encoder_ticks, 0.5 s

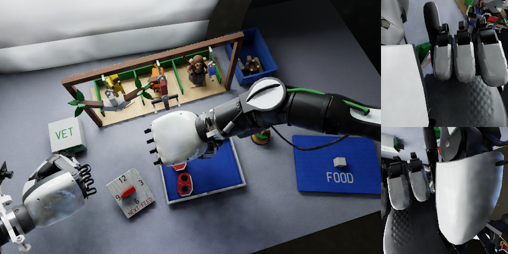R joints -24 -79 74 -104 36 4, 390 4 63, -14 2 -99, -10 -100 -1, 35, tips 22 104 81, 26 46 88, 23 74 8, 41 72 -2, 58 70 -13. L joints 77 -50 67 33 -63 105, 415 271 74, 49 7 -87, 12 -99 -2, 29, tips 35 -100 70, 36 -49 77, 15 -76 6, 30 -74 -6, 46 -72 -18. Camera 225 27 636, 36 -7 -93, -20 -98 0
1774,1148,2885,867,2458,2098,35,22,104,81,26,46,88,23,74,8,41,72,-2,58,70,-13,2920,1476,2808,2422,1332,3246,29,35,-100,70,36,-49,77,15,-76,6,30,-74,-6,46,-72,-18

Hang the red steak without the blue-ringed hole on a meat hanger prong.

1762,1092,2930,869,2473,2071,41,22,104,81,26,47,88,23,74,8,41,72,-2,58,70,-13,2920,1476,2808,2422,1332,3246,34,34,-100,70,36,-49,77,15,-76,6,30,-74,-6,46,-72,-18
